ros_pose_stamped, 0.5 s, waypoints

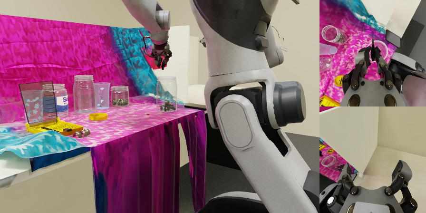R 351 -452 340, 89 37 -28, 37 -93 -3, 121. L 335 -55 230, 33 -62 -71, -88 -47 0, 11. Camera -429 1017 274, 58 -79 -19, -81 -59 0
right_pose: {position: {x: 0.3512, y: -0.4525, z: 0.3397}, orientation: {x: -0.786, y: -0.142, z: -0.588, w: 0.126}}
right_gripper: {position: 0.1206}
left_pose: {position: {x: 0.3352, y: -0.0552, z: 0.2302}, orientation: {x: 0.794, y: -0.474, z: 0.326, w: 0.195}}
left_gripper: {position: 0.0113}

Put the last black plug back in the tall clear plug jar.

left_pose: {position: {x: 0.3257, y: -0.0765, z: 0.2099}, orientation: {x: 0.794, y: -0.474, z: 0.326, w: 0.196}}
left_gripper: {position: 0.0000}
